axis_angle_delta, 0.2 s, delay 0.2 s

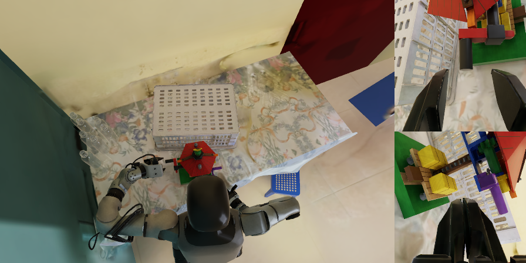R 185 -63 128, 80 57 -17, 41 -32 85, 0. L 267 177 201, 42 -66 -63, -87 -8 -49, 41. Camera -43 47 1163, 43 -3 -90, -6 -100 0

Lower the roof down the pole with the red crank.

right position: -0.1 0.0 0.0; rotation: 0.11 0.99 0.00 0.3
left position: 0.3 -0.1 0.4; rotation: -0.55 -0.83 0.07 0.7; gripper: 4.0
